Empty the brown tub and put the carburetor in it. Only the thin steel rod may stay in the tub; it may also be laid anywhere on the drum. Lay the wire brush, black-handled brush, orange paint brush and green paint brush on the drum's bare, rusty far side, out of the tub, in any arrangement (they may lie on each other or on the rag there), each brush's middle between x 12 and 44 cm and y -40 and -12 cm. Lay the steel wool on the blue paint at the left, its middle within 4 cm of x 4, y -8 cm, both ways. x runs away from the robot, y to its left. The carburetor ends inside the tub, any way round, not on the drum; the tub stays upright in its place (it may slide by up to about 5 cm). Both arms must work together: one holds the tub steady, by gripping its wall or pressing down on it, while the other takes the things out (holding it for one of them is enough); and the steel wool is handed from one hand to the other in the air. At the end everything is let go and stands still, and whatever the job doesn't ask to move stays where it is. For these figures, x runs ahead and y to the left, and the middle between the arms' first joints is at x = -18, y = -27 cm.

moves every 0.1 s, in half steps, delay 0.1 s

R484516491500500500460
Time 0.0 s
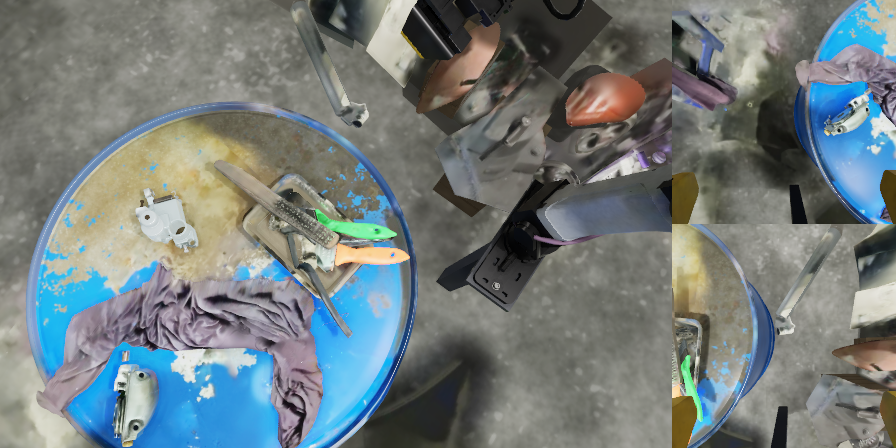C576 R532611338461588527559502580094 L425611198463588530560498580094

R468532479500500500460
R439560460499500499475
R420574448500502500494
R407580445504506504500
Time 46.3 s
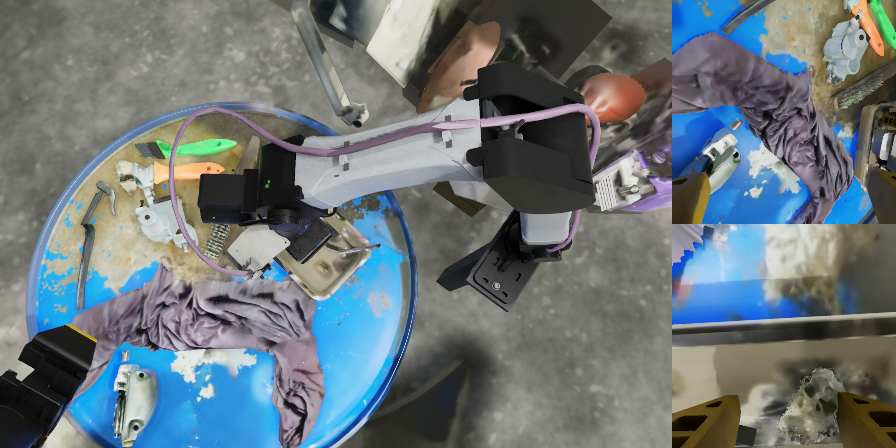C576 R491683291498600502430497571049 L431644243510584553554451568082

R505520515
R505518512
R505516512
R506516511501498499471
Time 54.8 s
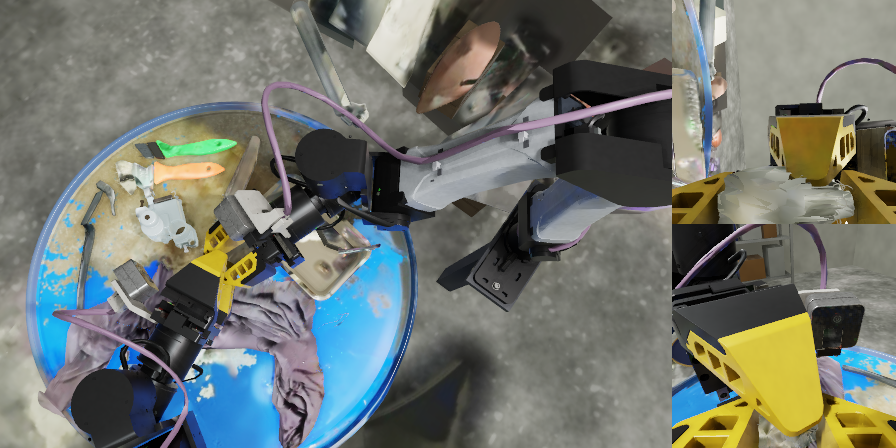C576 R469642269419512443443503582025 L473644274545504589502400504053

hold
R500500500501500501536
R500500500501500501536
R500500500500500500520 L500496500503500500506
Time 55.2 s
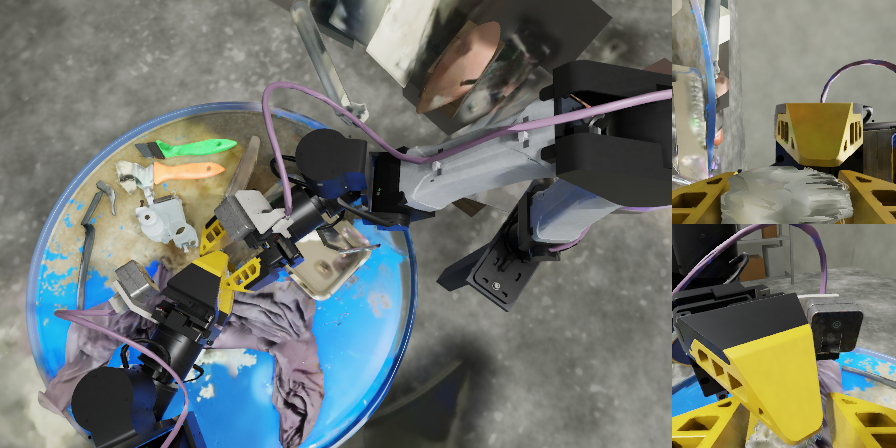C576 R469642269419512443443501582049 L474645274545506589501400507050

L499490501507500501500
L497488500509500502506
L497488500507500501500
L497492500
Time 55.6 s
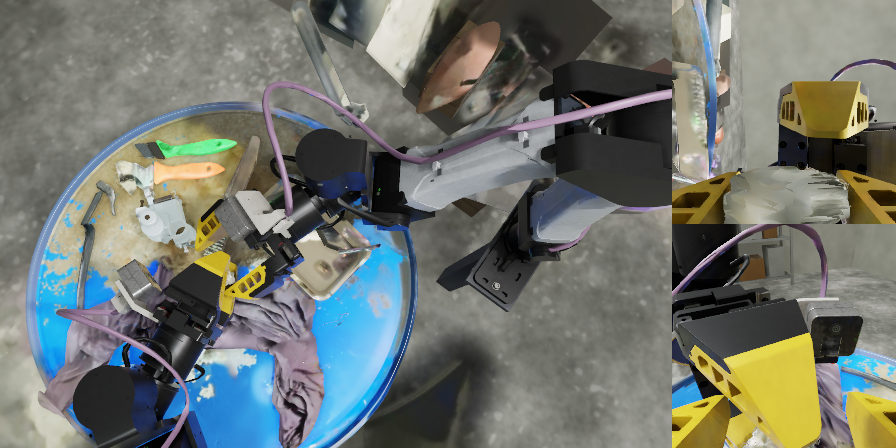C576 R469642269418512443443501582059 L474645274546506589501400506048

R519498514 L484498475
R541496529 L473500452499500501500
R576494559501506493500 L460514409487504518500
R599494588503512487500 L454512379478508537500
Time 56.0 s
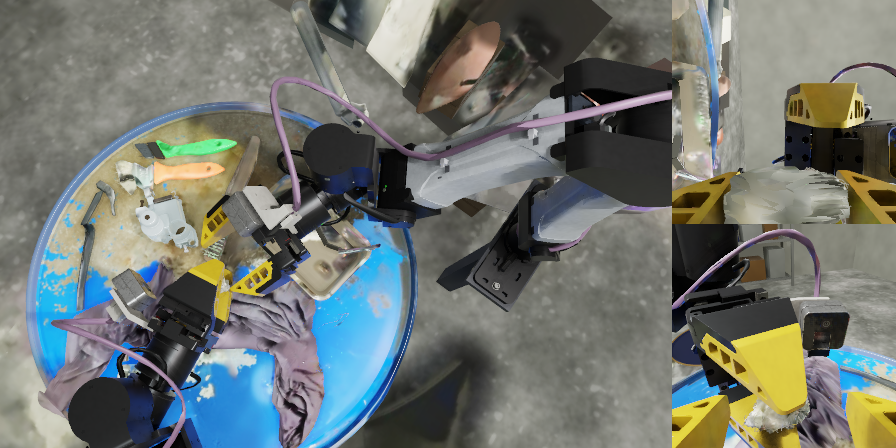C576 R472641272418511444443501582059 L471646270544506590501400507048

R607500605508520475500 L471520376468516554500
R606512613509526465500 L491548383454522564500
R605532611507528453500 L508578398439526566500
R607552611504530445500 L512588393431526572500
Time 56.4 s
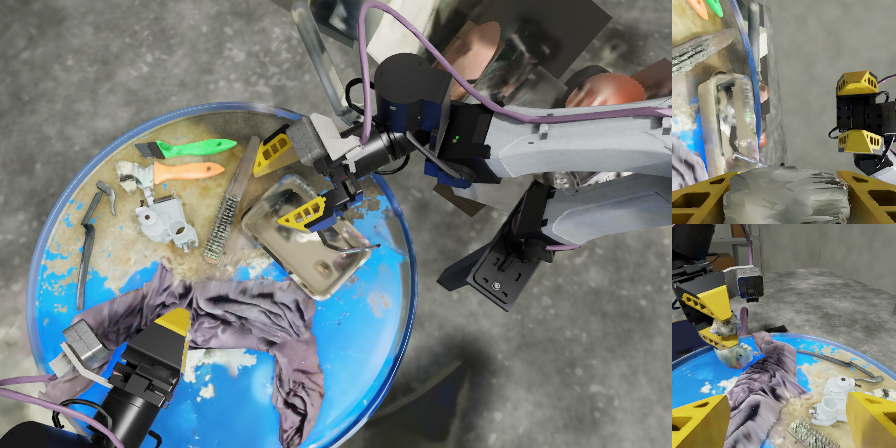C576 R487632292410515458457496590059 L463646256540525588524404516048

R606552607501530442500 L506584385427522582500
R607542603500530446500 L504576381427524588500
R599536585500524452500 L503574382427522588500
R590534567497518458500 L500572391430522582500
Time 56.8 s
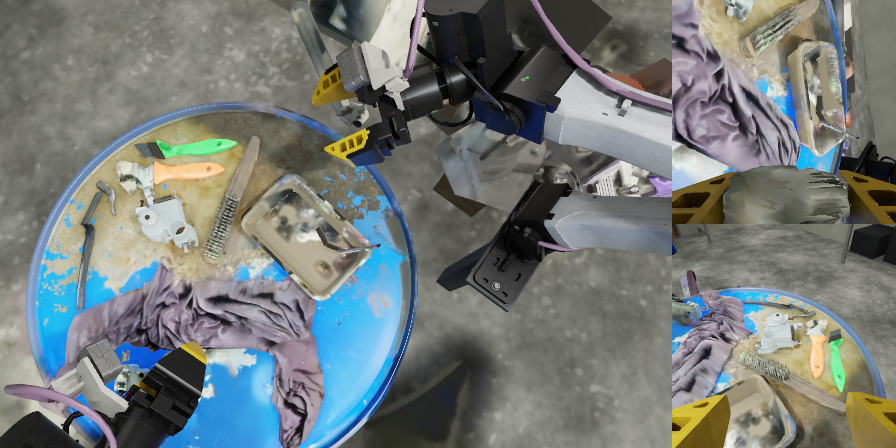C576 R502633314408535481479497598059 L462656244529562573558428538048

R569534537495508466500 L494566398433518579500
R554530521493504472500 L485564399435514579500
R531530501490498481500 L483578405439510572500
R518522492491498486500 L479592409444508566500
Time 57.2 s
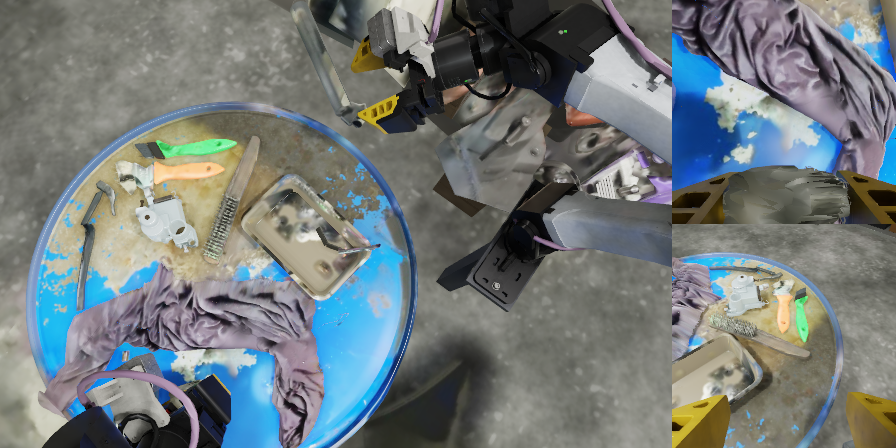C576 R512634324412547490488497599059 L463665233505587550583469546048

R511516491492498491500 L477594432459504546500
R507512493493498493500 L478586459476502530500
R505510494494498495500 L478562483490500518500
R505508494494498495500 L483542498498500511500
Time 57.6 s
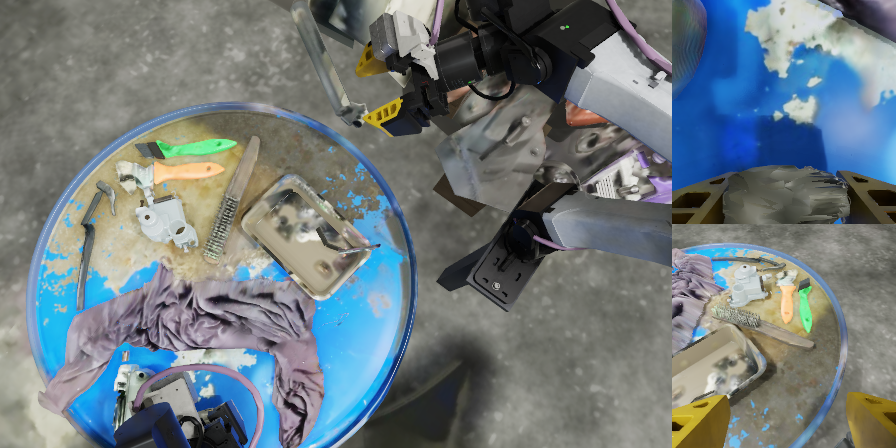C576 R513636324414550489487499599059 L462680223488594531588496547048

R504506496494498495500 L489518504501502508500
R503504497 L492508503500502506500
L497504497499502504519
L499506492496502502519
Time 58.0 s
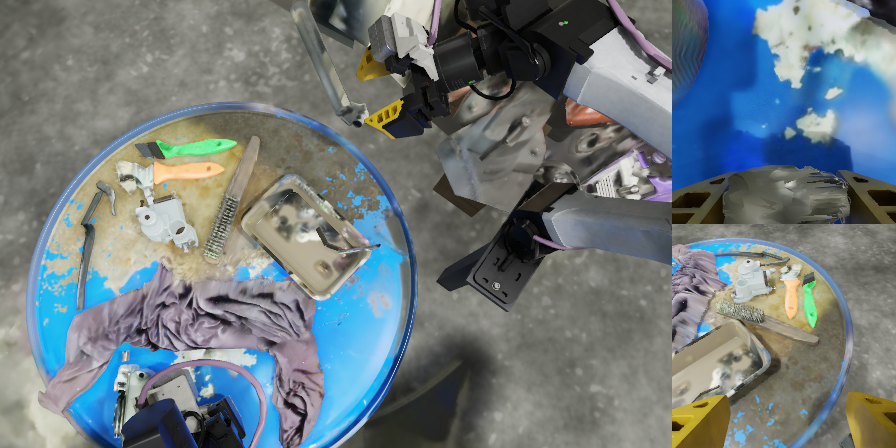C576 R514637323415551487486501599059 L460684224484593533588498547051

L503506487494502500511
L505506486492502501500
L503506484492502501500
L505506486493502499500
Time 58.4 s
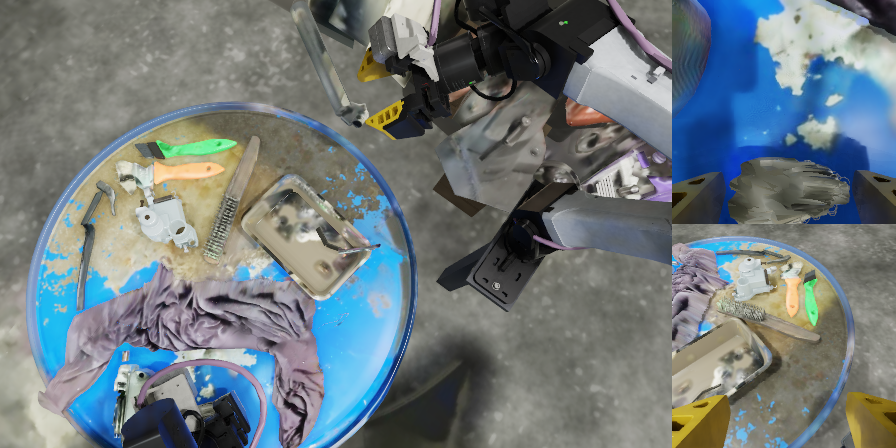C576 R514637323415552487486502599059 L460684225484593533588499547066

L503506487493502499500
L504504490
L502502494
hold
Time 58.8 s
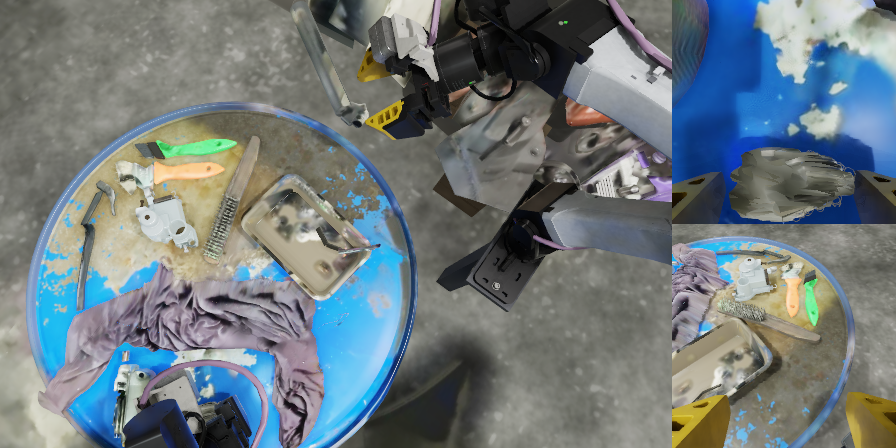C576 R514637323415552487486502599059 L460684223484594531589500546066

hold
hold
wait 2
L499474501
L499448501
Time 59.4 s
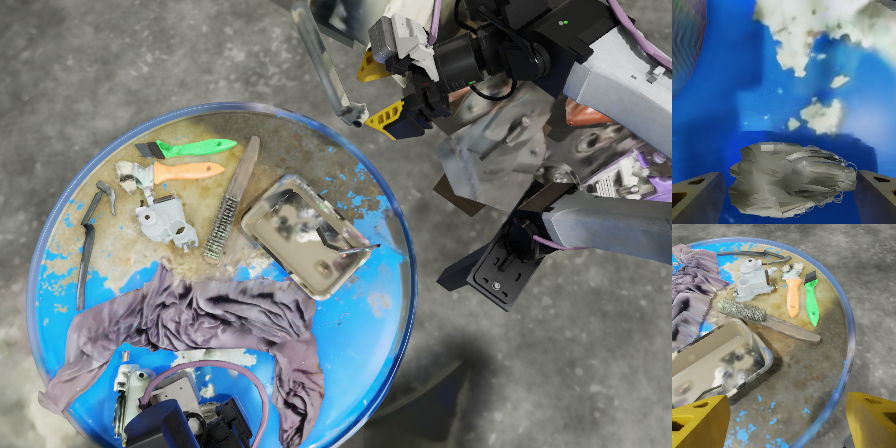C576 R514637323415552487486502599059 L461685222484594529589500546066

L494402519
L490364539507500504500
L481378579507500504500
L476414602504500501500
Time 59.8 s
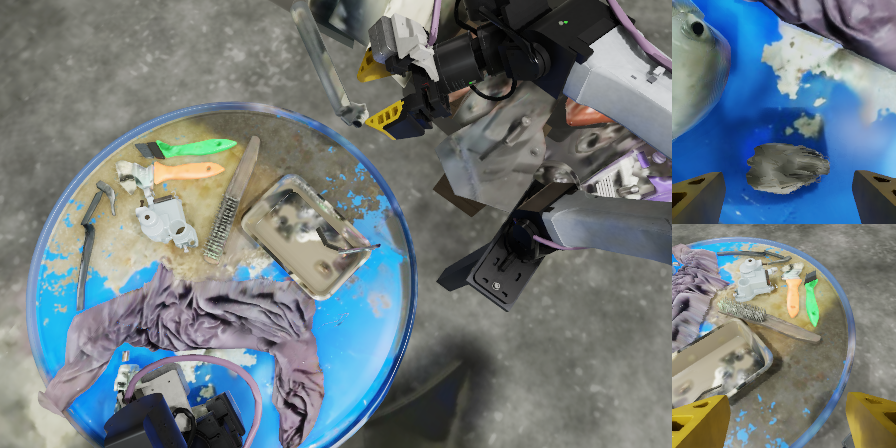C576 R514637323415552487486502599059 L459671228483593532589500545066

L470458621
L467478631500498497500
L465478642504498501510
L462474648510498504510
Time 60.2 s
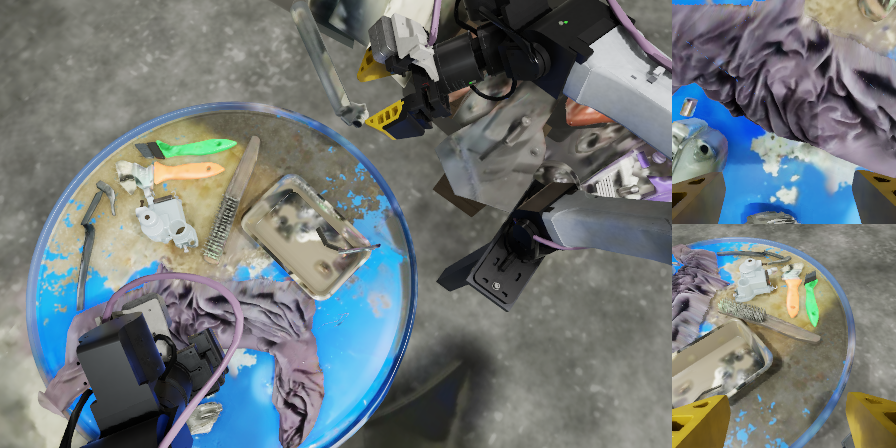C576 R514637323415551487486502599059 L454664248484593532590501543068

L461478653510498504506
L461486650509496502500
L465494630507496501500
L471496611507496501500
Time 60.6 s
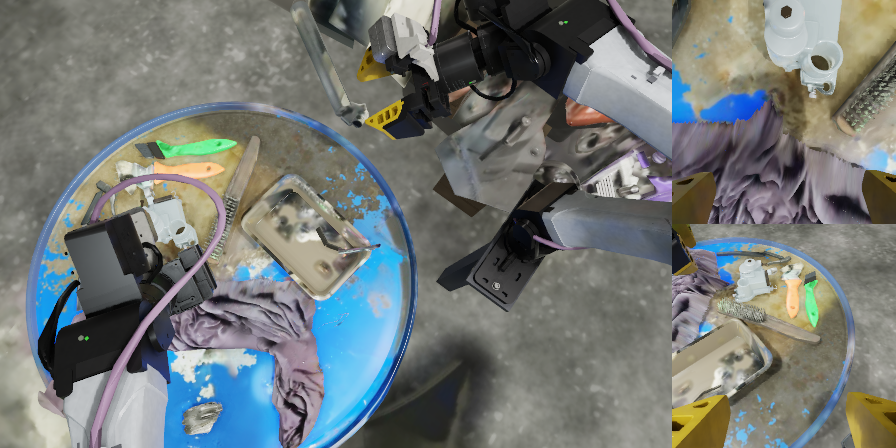C576 R514637323415551487486502599059 L448662274483592536591501541076

L480498573
L485494553
L492494527
L495494514
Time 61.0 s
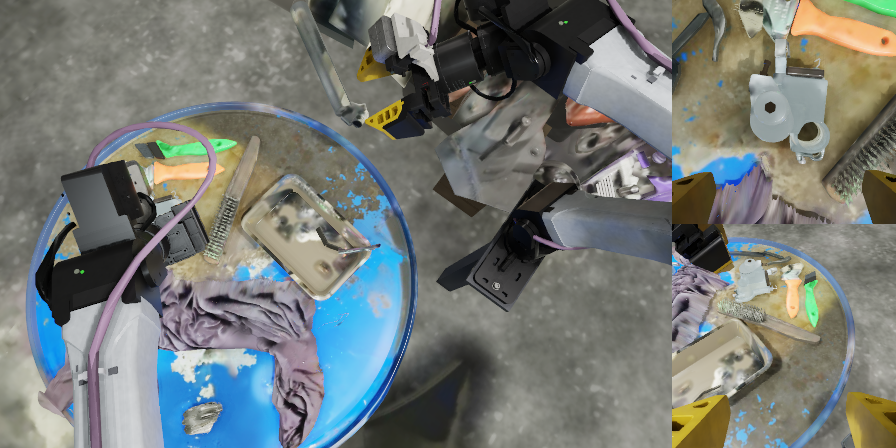C576 R514637323415551487486502599059 L445663286482591538591501541076

L498496506
L498496506
L496494507
L498496506
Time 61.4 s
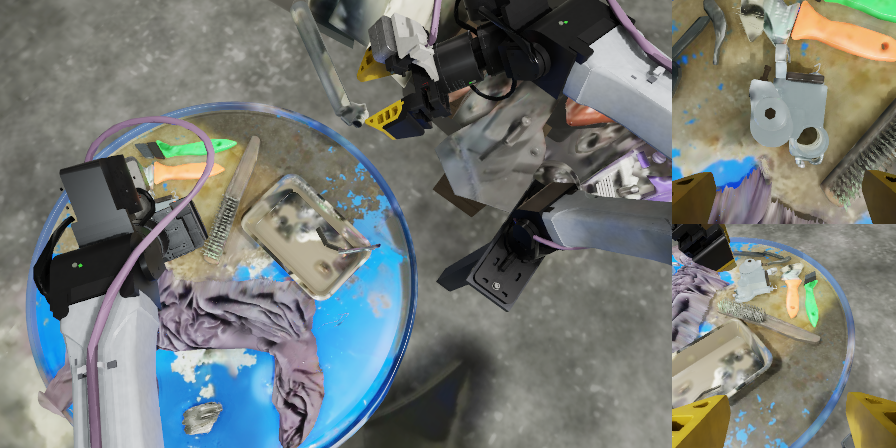C576 R514637323415551487486502599059 L445663287482591537591501542076

L499498504
hold
hold
hold
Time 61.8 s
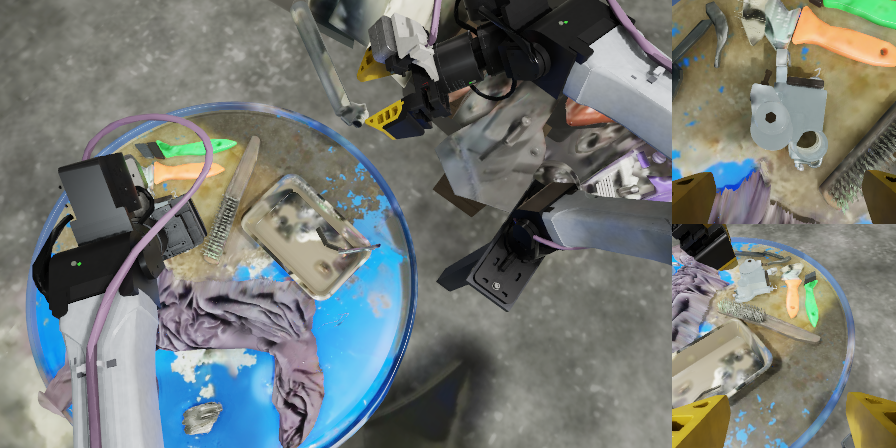C576 R514637323415551487486502599059 L445662287482591538590500543076

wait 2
L496518510501502501500
L493538517501504501500
L486566531
L482586538500506500500
L484580536500506500500
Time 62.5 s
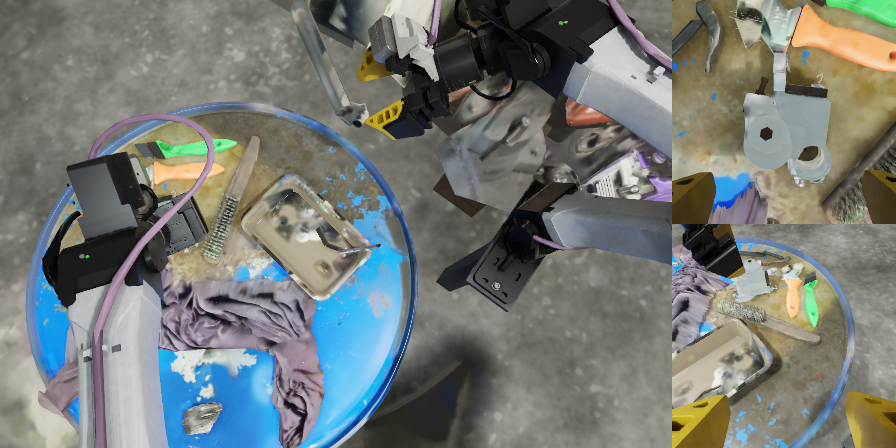C576 R514637323415551487486502599059 L444669290482591537590500543076

L484560534504506501500
L485530529507506501500
L486512528509506502500
L490504523509506502500
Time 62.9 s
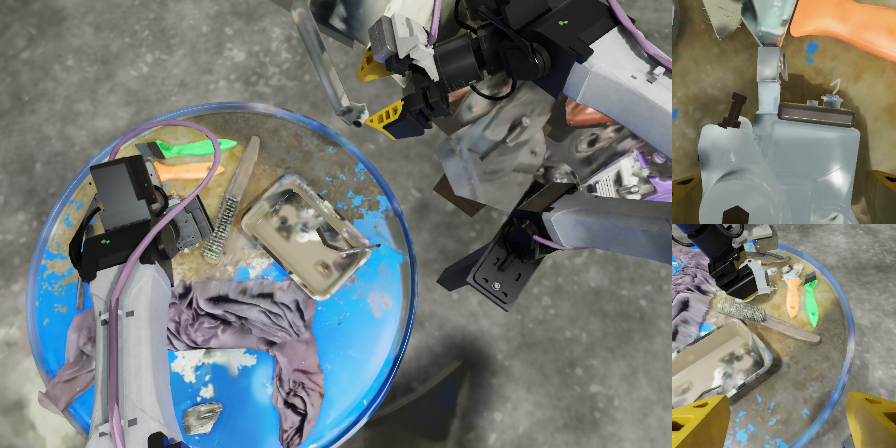C576 R514637323415551487486502599059 L443681293483592535591501542076

L492504515507504501500
L496502507504504498500
L496504504
L499504501
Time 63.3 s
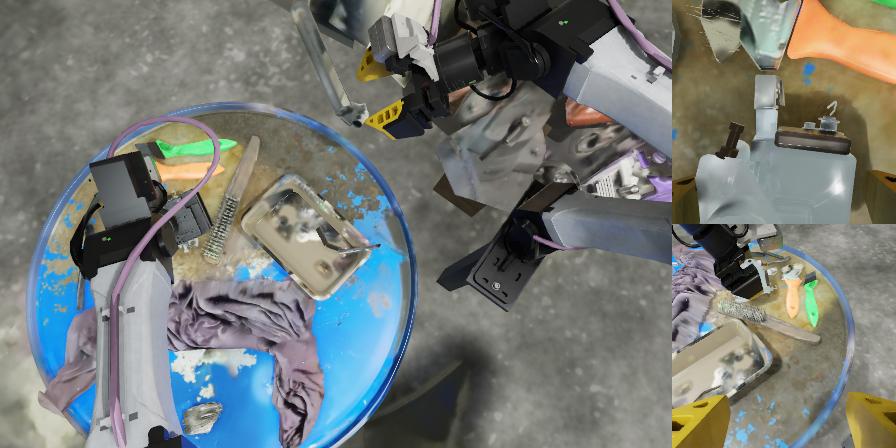C576 R514637323415551487486502599059 L442681295482591538591501542076

L497504503
L496502502
L496500502
L496500499500502500460
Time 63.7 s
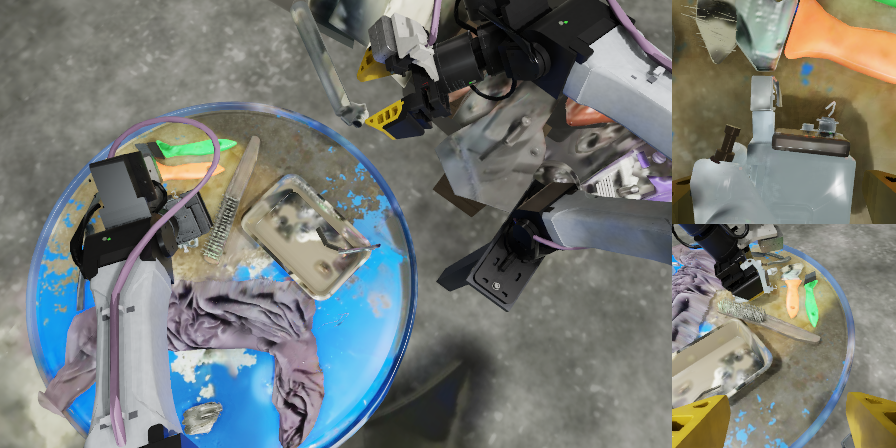C576 R514637323415551487486502599059 L442681295483591538591500540076

L497500500501500501460
L501500501500500500460
L501500501500500500460
L501500501501500501460
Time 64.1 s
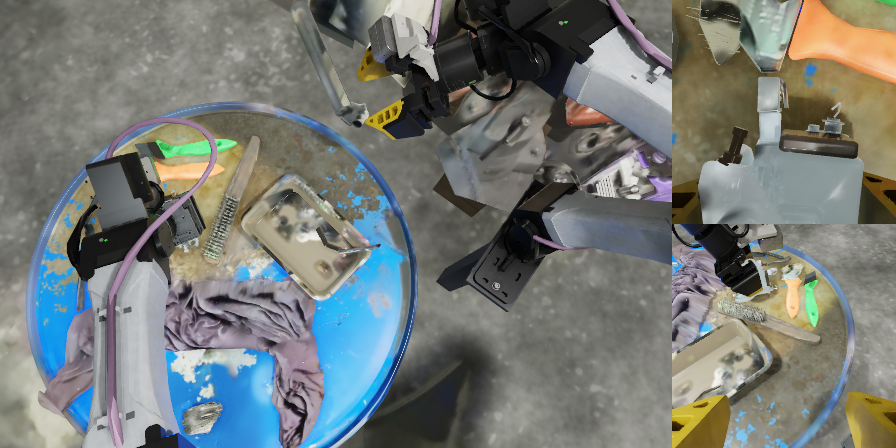C576 R514637323415551487486502599059 L441681295483591538592500540059

L500478500
L501458499
L501432499
L501406499
L499398507
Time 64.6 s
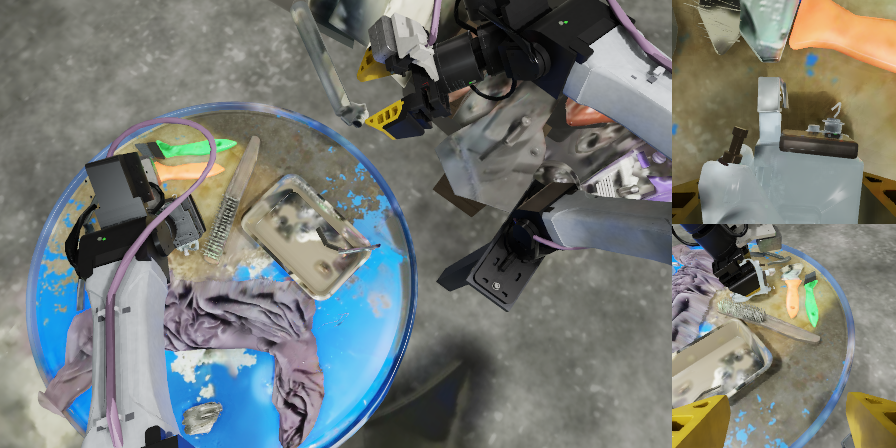C576 R514637323415551487486502599059 L442681294484592535592501540059

L498398511510500504490
L498416509510500504490
L499432507510500504490
L499438507510500504490
